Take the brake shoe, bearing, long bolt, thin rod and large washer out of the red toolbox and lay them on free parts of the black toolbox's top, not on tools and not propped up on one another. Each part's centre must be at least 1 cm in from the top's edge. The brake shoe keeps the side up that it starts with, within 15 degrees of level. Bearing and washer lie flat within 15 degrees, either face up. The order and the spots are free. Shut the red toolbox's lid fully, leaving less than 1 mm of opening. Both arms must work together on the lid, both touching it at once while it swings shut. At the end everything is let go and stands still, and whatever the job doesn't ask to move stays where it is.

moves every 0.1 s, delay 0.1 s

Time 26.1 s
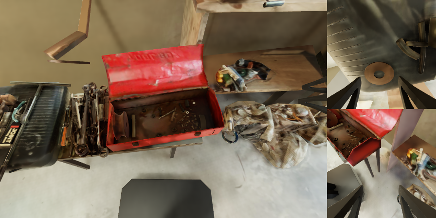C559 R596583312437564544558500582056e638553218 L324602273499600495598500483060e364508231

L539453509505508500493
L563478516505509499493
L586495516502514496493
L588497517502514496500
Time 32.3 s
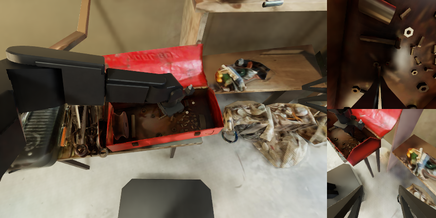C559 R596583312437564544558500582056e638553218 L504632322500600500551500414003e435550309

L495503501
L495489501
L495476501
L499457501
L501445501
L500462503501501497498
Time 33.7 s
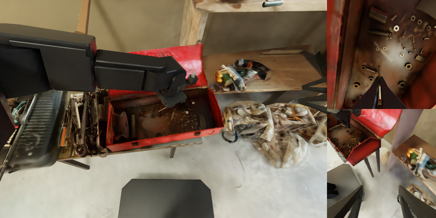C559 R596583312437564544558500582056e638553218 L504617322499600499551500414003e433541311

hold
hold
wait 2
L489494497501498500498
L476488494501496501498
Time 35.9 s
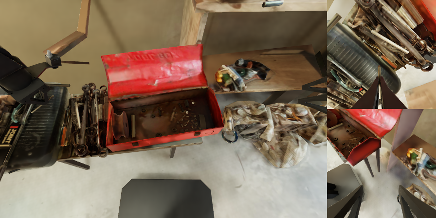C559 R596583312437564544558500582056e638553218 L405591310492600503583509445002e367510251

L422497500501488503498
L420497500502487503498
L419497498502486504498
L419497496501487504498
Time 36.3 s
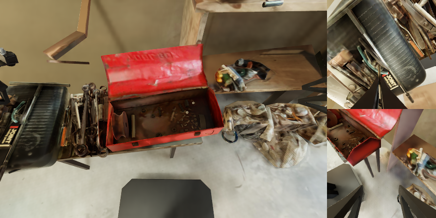C559 R596583312437564544558500582056e639553218 L378590309489599503589511455002e365508239

L419499494501488503498
L417501493502487504498
L416501490501486504498
L418501488500486504498
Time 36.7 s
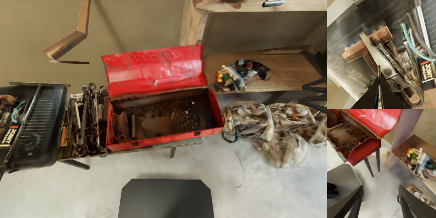C559 R596583312437564544558500582056e638553218 L351589307487599505593514466002e364508236

L430511489500488503498
L442520491500490503498
L467536492497495503498
L484542496496498503498e503517527
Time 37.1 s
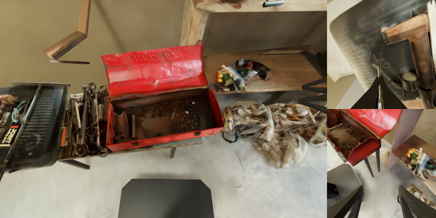C559 R596583312437564544557500582056e638553218 L329594304484598508596517479002e365510239

L495538496495500502498e503517521
L498532500
L498521503
L498522499
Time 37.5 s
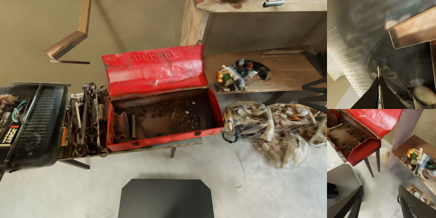C559 R596583312437564544558500582056e638553218 L328605304483598506596518478002e366514246

L499517497498500500514
L498510497498499500511
L499506498498499500509
L499506499
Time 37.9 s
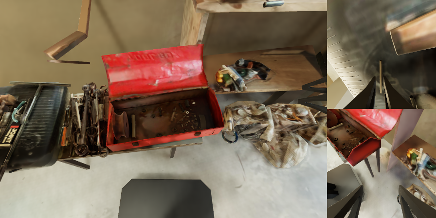C559 R596583312437564544558500582056e638553218 L328607304483598505596518479012e366515248

L500506499
L500506499
L501505499
L500503499
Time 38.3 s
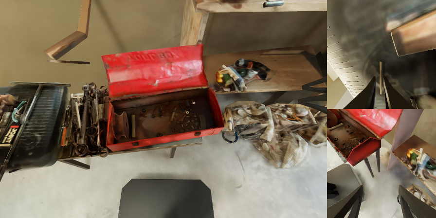C559 R596583312437564544558500582056e638553218 L328608304483598504596518479012e366515248

hold
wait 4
L500486500500503501500
L500470500500506501500
L510450506501515501500
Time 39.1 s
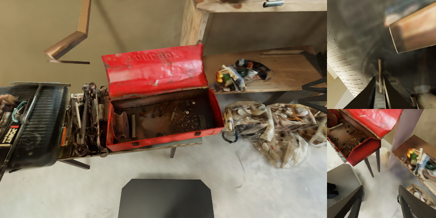C559 R596583312437564544558500582056e638553218 L328606303482598500595517473012e366514246

L517438507502522501500
L542457510503523500500
L563480513502523501500
L581496512499527501500
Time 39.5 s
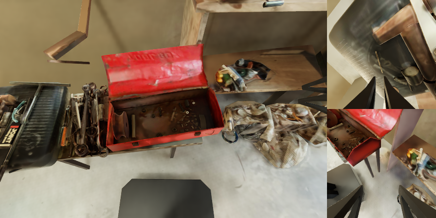C559 R596583312437564544557500582056e638553218 L340590305480598504583519448012e365509238

L582497513499527500500
L579497510500526500500
L578497511500526501500
L580499507500526501500
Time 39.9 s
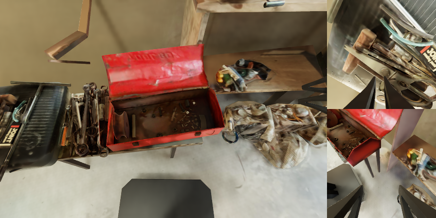C559 R596583312437564544558500582056e638553218 L368591307480598506562517424012e365510239

L583502509500527501500
L584504504499527500500
L581506501498526501500e505518531
L580508498498526501500e508523536
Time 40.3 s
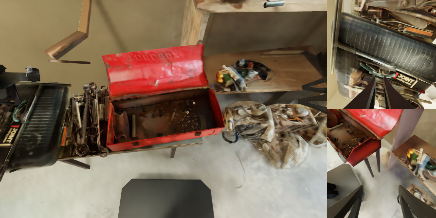C559 R596583312437564544558500582056e638553218 L397593310480597510534517407012e367513249

L582507500499526499500
L580501503500526500505
L578503502500525500505
L577505501499525501500
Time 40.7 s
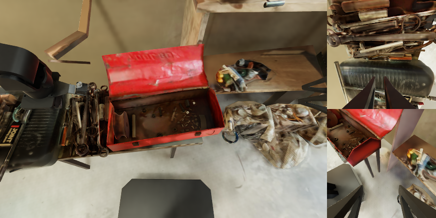C559 R596583312437564544558500582056e638553218 L427596311483598513502514401016e374521267

L576505500499525501500
L577505505499526500500
L574505510499525501500e555502563
L571505517499523501500e564493562
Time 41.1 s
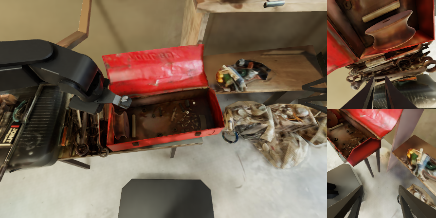C559 R596583312437564544558500582056e638553218 L457600310487598515467510406017e392528289

L567503525500523503500
L566505525500521502500
L567507524499520502500
L566505526500520502500e577487533
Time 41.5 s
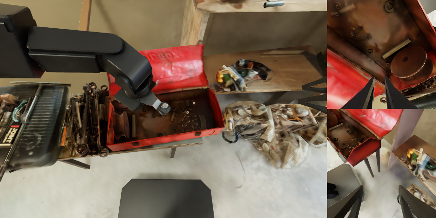C559 R596583312437564544558500582056e638553218 L485603316490598515438505422017e419527308

L567504530501520502500e580485526
L560509531502522504500
L558518530501521502500
L541531523498518502500
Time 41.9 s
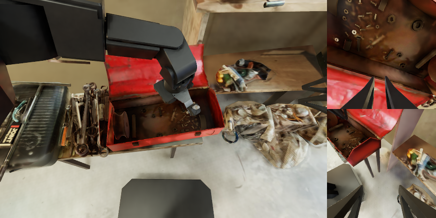C559 R596583312437564544558500582056e638553218 L510608326492598518414503449017e447528316

L528539518498515501500
L511537510497510501500
L503531506497508500500
L500514507500505501500
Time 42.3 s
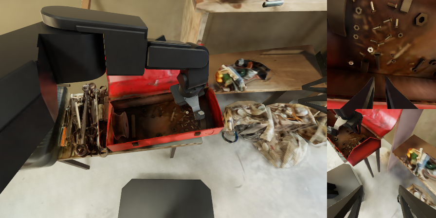C559 R596583312437564544558500582056e638553218 L518623331495598517405501468017e460536315

L498503502e505494501
L501497503e503493501
L499496504
L500495506
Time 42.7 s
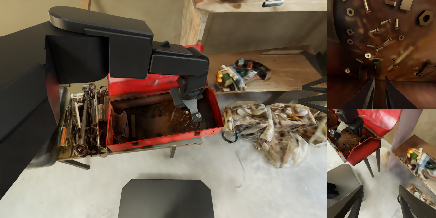C559 R596583312437564544558500582056e638553218 L517625330494599515405499468017e462536315

L500496505
L500497505
L500498503
hold
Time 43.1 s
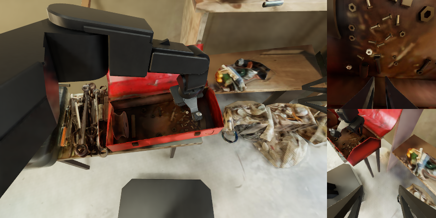C559 R596583312437564544558500582056e638553218 L518624331494598516405499468017e462536315

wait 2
L500509502500495500507
L499517505500491500507
L500522501498492499500
L502522496498496499500
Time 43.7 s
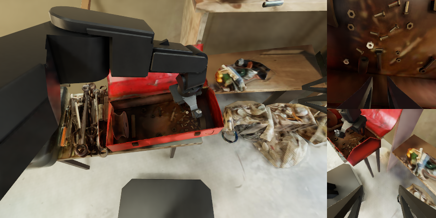C559 R596583312437564544558500582056e638553218 L517627334492598517408500461023e462538315

L502517497
L501515497
L499512496
L499508494
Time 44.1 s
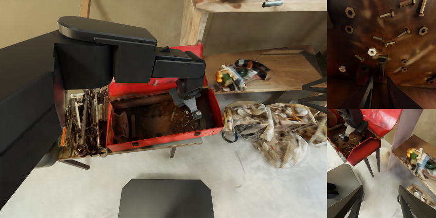C559 R596583312437564544558500582056e638553218 L517631334493598517409501459023e463540314

L501505495
L501505495
L501505495
L501505495
L501504496
L501503497
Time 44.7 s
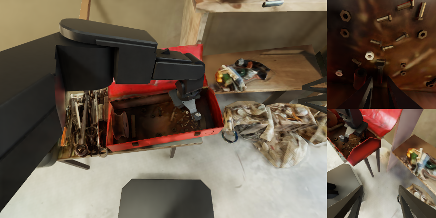C559 R596583312437564544558500582056e638553218 L517632333493598517409500460023e464541314

L500502499
L500502499
L500502499500500500476
L500501499500500500476
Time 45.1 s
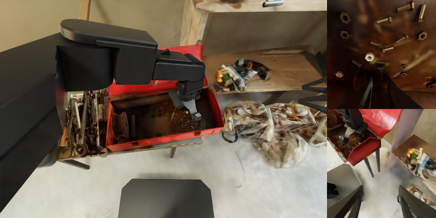C559 R596583312437564544558500582056e638553218 L517632333493598517408500460011e464541314

L500502499500500500488
L499502498499500501495
L499501498499500501494
L499501499500500500494
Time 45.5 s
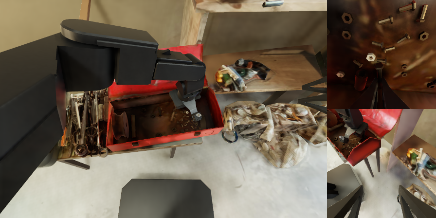C559 R596583312437564544558500582056e638553218 L518632334493598517408500460006e464541314

L500488497
L501475494
L507456494
L506443498
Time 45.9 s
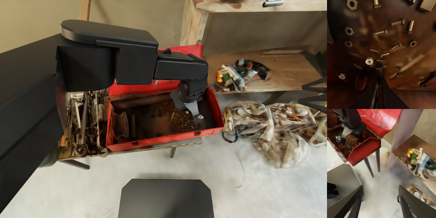C559 R596583312437564544558500582056e638553218 L519627328491599514408497460006e463539314

L501457509503501498494e490471507
L499479511503501498494e495480504
L496493507
L498496502
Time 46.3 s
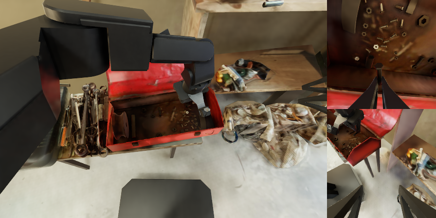C559 R596583312437564544558500582056e638553218 L520617330492598516408499460006e461534315

L498495502
L498495502
L498496503
L498497504
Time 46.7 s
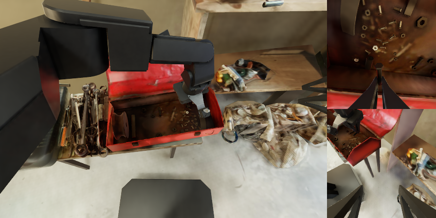C559 R596583312437564544558500582056e638553218 L519617329493598516408500461006e461534316

L500496504
L500497502
hold
hold
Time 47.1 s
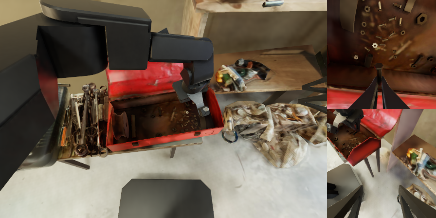C559 R596583312437564544558500582056e638553218 L519616330493598517408500461006e460533316

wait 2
L488495496498494499494
L476489491497489498494
L456480490498483497494
L446474484496479496494
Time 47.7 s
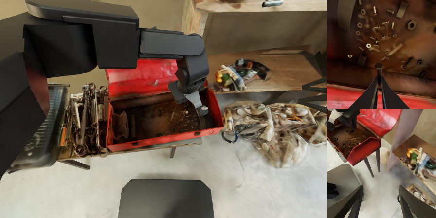C559 R596583312437564544558500582056e638553218 L512612326494599510416500445006e448531315

L439472482497479496494
L438474476495478496494
L438477476495479497494
L437480479495478497494
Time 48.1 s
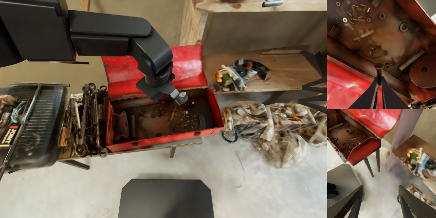C559 R596583312437564544558500582056e638553218 L487600320498600502441501420006e420524309

L435486483497476499494
L433490486499474502494
L434493487498474503494
L434495489498474503494
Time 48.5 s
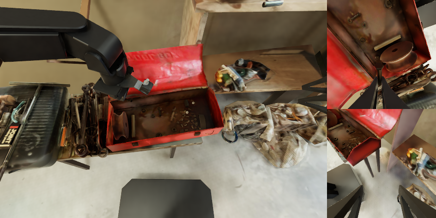C559 R596583312437564544558500582056e638553218 L460595315497600498475498403006e395518294

L432496492498473503494
L431497491498473503494
L432497492499473503494
L433497492499472503494
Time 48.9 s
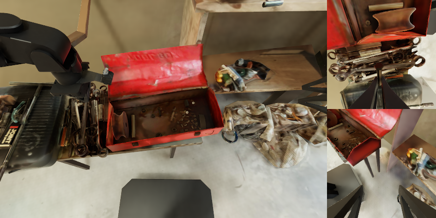C559 R596583312437564544558500582056e638553218 L434593312496600495514495401006e378514275

L431496494498471503494
L429497496498471503494
L426497498499470504494
L426497496499469504494
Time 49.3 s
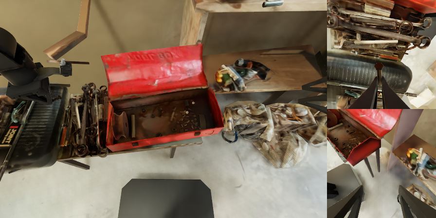C559 R596583312437564544558500582056e638553218 L408591309496599491550494414006e369511257

L426497496499470504494
L425497496498470504494
L425498496498469503494
L424499496499469504494
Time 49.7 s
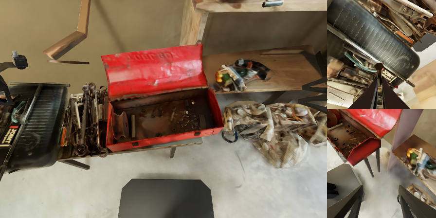C559 R596583312437564544558500582056e638553218 L382589307497599487580494440006e366509246

L422500493499469504494
L423501492498469504494
L423502490498469504494
L424504489498469504494
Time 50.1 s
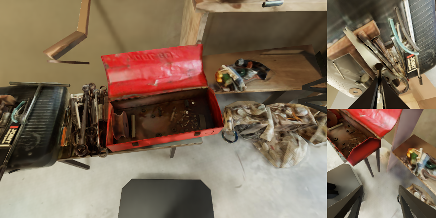C559 R596583312437564544558500582056e638553218 L355588306500599486597497476006e365509242

L438514488497474504494
L452523489496480503494
L477535497496491502494
L489542502497498502494
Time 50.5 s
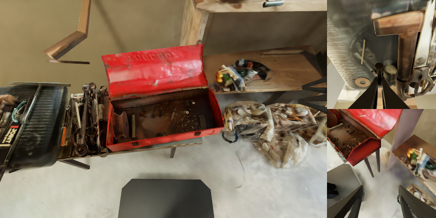C559 R596583312437564544557500582056e638553218 L335594301501599485600499505006e366511246

L497538499497501501494
L497531498497500501494
L498523499
L498522499
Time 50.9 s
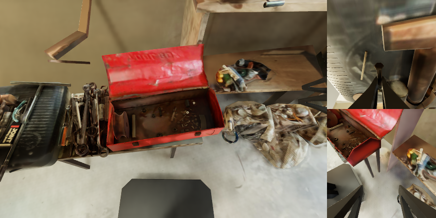C559 R596583312437564544558500582056e638553218 L335605302501599484600499504006e368515254

L500515500498500501514
L500509500498500501511
L500505500499500501509
L500505500
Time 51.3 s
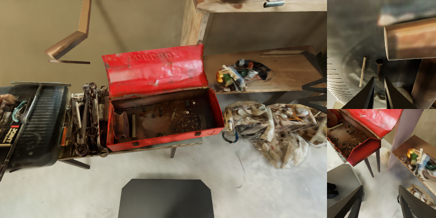C559 R596583312437564544558500582056e638553218 L335608302501599484600500504016e368517256

L500505500
L500504499
L500504500
L501503501
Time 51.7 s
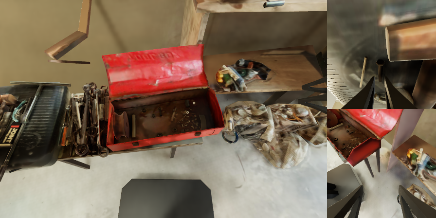C559 R596583312437564544558500582056e638553218 L335608302501599483600500504016e368517256

L500502501
hold
hold
hold
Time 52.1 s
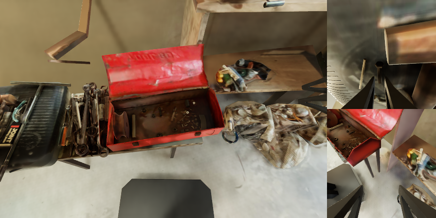C559 R596583312437564544558500582056e638553218 L335609302500599483600500504016e369517256

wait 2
L500485500
L500470500500500499500
L511451506504501497500
L517441505505500496500
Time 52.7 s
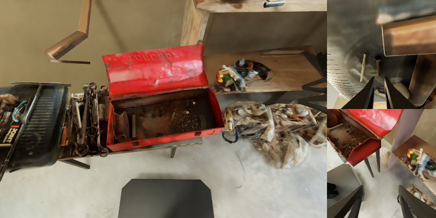C559 R596583312437564544558500582056e638553218 L336600302501598479600500504016e368515253

L542458507506501495500
L564481513506502495500
L581496512503506494500
L582497512503506494500
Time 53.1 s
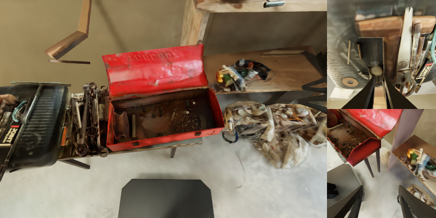C559 R596583312437564544557500582056e638553218 L354591304505598483600496508016e365510243

L581496509504505494500
L579497504504504495500
L579499499504505495505
L580501496503506495505
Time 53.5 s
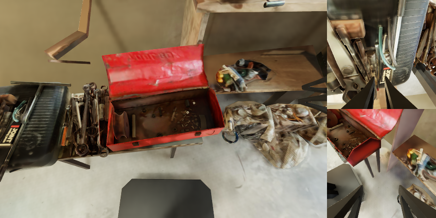C559 R596583312437564544558500582056e639553218 L381592306509599487599492508017e366510244

L580502493502505495500
L584504493502506494500
L583504492502506494500
L580504490501506495500e508518531
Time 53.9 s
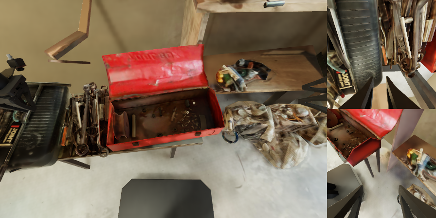C559 R596583312437564544558500582056e639553218 L409595304514599490599487508020e367513251

L580503490501506495500e511524537
L582504491502505494500
L580502492502505494500
L578501493503505495500
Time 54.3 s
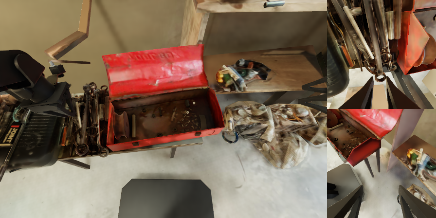C559 R596583312437564544558500582056e639553218 L437598302517598492598483507020e374522267

L577503495502505495505
L578502499502505494505
L576502506502504494500e548551544
L575502508502503494500e553550539
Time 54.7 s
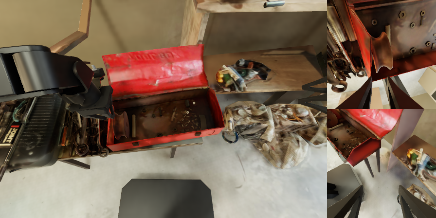C559 R596583312437564544558500582056e638553218 L465600303520598494598480502024e390536286

L575504508501502494500
L571504512501501495500
L569504515502500496500
L568506514502499496500
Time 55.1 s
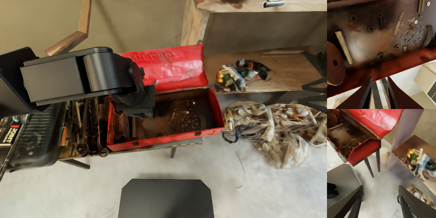C559 R596583312437564544558500582056e638553218 L494603305526596495596474499024e414551299

L569507513501499496505
L568508513501499496505
L561517513501499497500
L554524511501499497500
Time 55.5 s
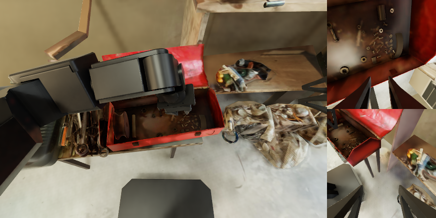C559 R596583312437564544558500582056e638553218 L522606310532595498595467497028e436560304

L538535508
L529541504499499499500
L517538503
L509533503500498501500
